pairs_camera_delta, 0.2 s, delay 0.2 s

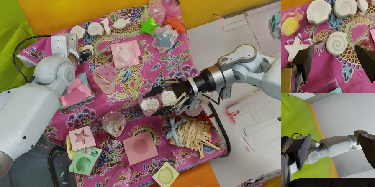R 26 34 804, -92 39 2, 28 69 -67, 70. L -222 -159 1024, 2 -35 94, 100 3 -1, 61. Camera 1062, 0 -40 -91

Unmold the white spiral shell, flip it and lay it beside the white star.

R: position x=+0 y=+0 z=+0 rotation rx=+0.0 ry=+0.1 rz=+0.0 grip=+1 | L: position x=-2 y=+12 z=-57 rotation rx=+0.2 ry=+0.3 rz=+0.9 grip=+1
